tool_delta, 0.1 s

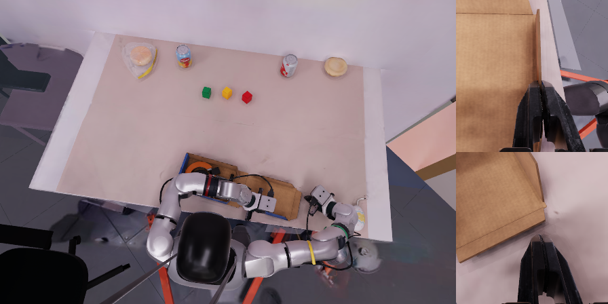R 318 1032 210, -52 72 46, 67 1 74, 0. L 149 1021 158, 58 79 -21, -28 -6 -96, 2. Camera 1057, 1 93 36, 100 -2 0

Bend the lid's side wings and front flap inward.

R492495508498498502500 L500500500500500500498
